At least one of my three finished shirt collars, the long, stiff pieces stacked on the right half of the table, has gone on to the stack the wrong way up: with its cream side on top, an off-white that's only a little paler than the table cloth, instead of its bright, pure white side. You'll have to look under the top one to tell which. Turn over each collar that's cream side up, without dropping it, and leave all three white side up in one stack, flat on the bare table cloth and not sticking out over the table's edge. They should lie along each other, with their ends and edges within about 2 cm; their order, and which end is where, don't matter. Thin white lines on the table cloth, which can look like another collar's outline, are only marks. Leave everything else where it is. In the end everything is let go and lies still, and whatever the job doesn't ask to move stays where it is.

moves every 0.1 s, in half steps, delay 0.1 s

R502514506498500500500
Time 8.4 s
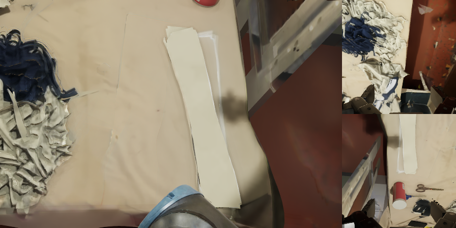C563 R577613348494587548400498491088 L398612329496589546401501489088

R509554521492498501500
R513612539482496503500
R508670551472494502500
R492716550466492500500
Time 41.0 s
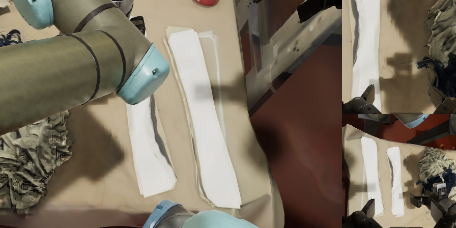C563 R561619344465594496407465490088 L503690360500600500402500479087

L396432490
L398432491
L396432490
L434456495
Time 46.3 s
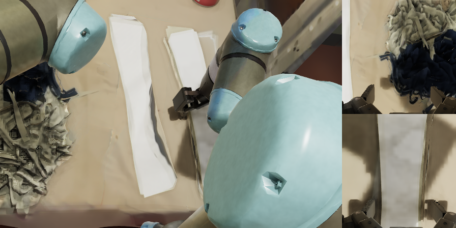C563 R564714346500600500402500479088 L479674357500600500402500479087

R500508500
R500506500
hold
hold
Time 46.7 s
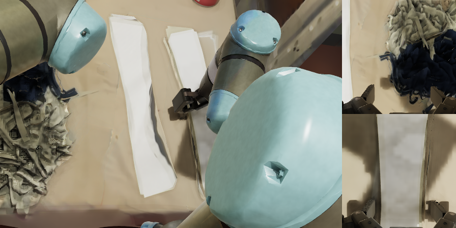C563 R564715346500600499402500479088 L479674357500600500402500479087

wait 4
R500502500
hold
R500502500
R500502500
hold
R500502500
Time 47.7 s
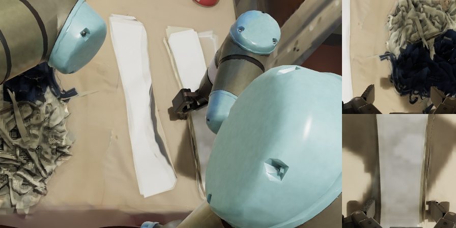C563 R564716346500600499402500479088 L479674357500600500402500479087

R500502500
hold
R500504500
hold
R500500500
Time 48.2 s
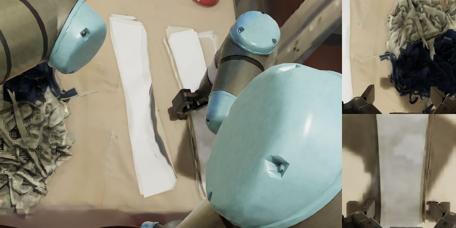C563 R564716346500600500402500479088 L479674357500600500402500479087

R500500500
hold
R500496500
hold
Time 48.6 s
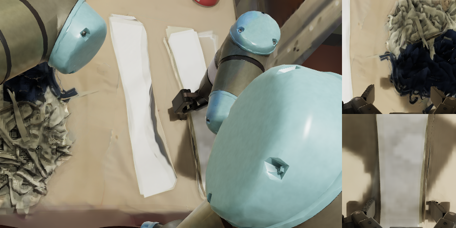C563 R564716345500600499402500479088 L479674357500600500402500479087

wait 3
R500494500
R500490500
R500492500
hold
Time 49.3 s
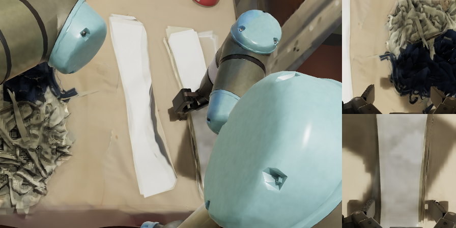C563 R564715345500600499402500479088 L479674357500600500402500479087

hold
hold
R502502500
hold
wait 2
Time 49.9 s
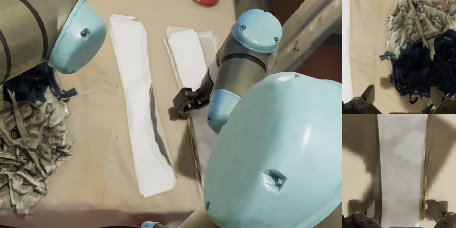C563 R564715346500600500402500479088 L479674357500600500402500479087

hold
hold
R500500500502500500479
R500500500502500500479
R500500500502500500481
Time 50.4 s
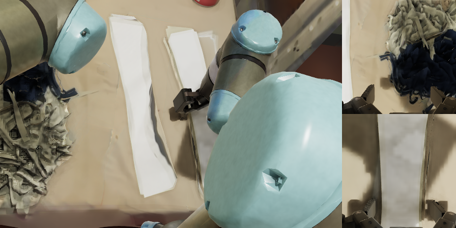C563 R564715346500600500402500479081 L479674357500600500402500479087

R498500500500500502492
R498500500500500502492
R498500500500500502492
hold
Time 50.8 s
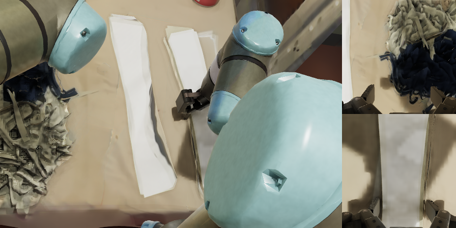C563 R564715346500600500402500479075 L479674357500600500402500479087

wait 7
R498494500
R498488500
R498476500
R496466502
R496474502
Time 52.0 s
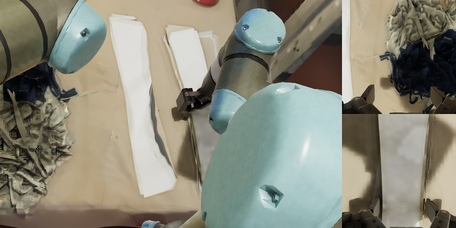C563 R564712345500600500402500479075 L479674357500600500402500479087

R498486502
hold
hold
hold
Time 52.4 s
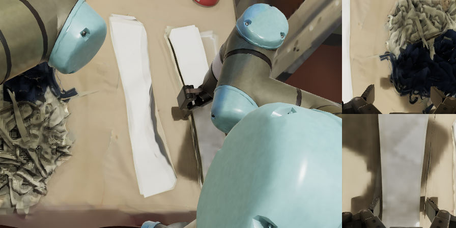C563 R563710345500600500402500479075 L479674357500600500402500479087

R461474509
R423452516
R390432522
R392434520
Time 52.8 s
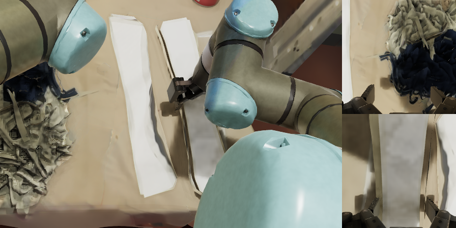C563 R555705347499600500402500479075 L479674357500600500402500479087

R419458516
R447486510
R469506506
R469506506
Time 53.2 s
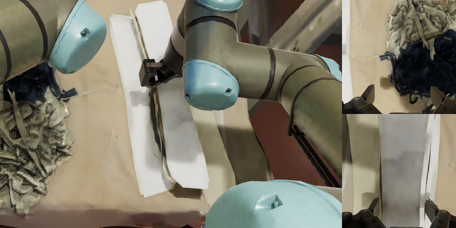C563 R541698350499600500402500479075 L479674357500600500402500479087

R469506508
R471504506
R480514505
R488522503
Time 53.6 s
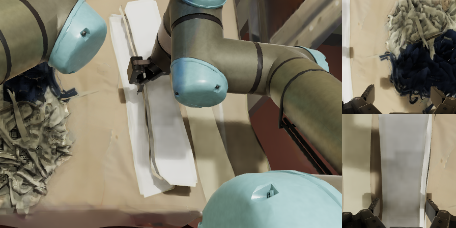C563 R536699351499600500402500479075 L479674357500600500402500479087

R490530501
R490528501
R490526499
R492524501
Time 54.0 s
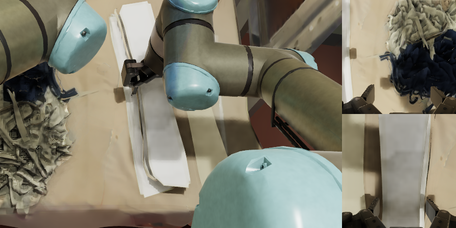C563 R534704351499600501402500479075 L479674357500600500402500479087

R494522500
R494520500
R494518500
R494516500
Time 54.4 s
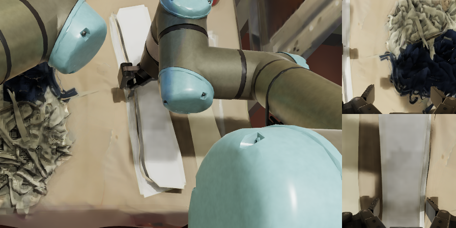C563 R533707352499600501402500479075 L479674357500600500402500479087

R496514500
R496512500
R496512500
R496512500
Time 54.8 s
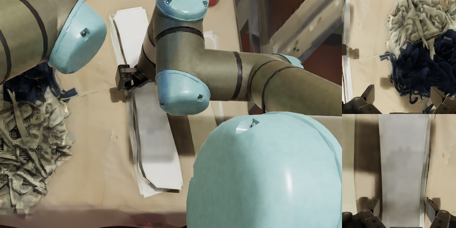C563 R532709352499600501402500479075 L479674357500600500402500479087

R498510498
R498508498
R498508498
R498508500
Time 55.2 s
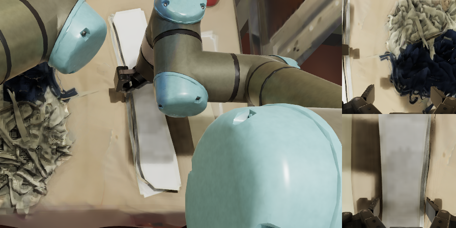C563 R532711352499600501402500479075 L479674357500600500402500479087

R498508500
R500508500
R500508498
R500508498
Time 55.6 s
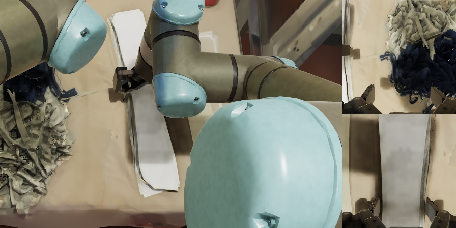C563 R531712352499600501402500479075 L479674357500600500402500479087

R498506498
R498506500
R498506500
R500508500
